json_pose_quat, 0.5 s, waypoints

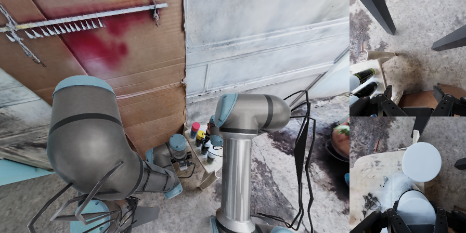R 531 -155 191, -10 6 -99, -53 84 10, 65. L 313 42 354, 0 0 -100, -34 94 0, 88. Camera 72 -10 1213, 56 12 -82, 11 -99 -7
{"right": {"position": [0.531, -0.155, 0.191], "rotation": [0.038, 0.276, -0.959, -0.043], "gripper": 0.065}, "left": {"position": [0.313, 0.042, 0.354], "rotation": [0.002, 0.173, -0.985, -0.002], "gripper": 0.088}}

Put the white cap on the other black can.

{"right": {"position": [0.532, -0.154, 0.184], "rotation": [0.037, 0.277, -0.959, -0.043], "gripper": 0.026}}
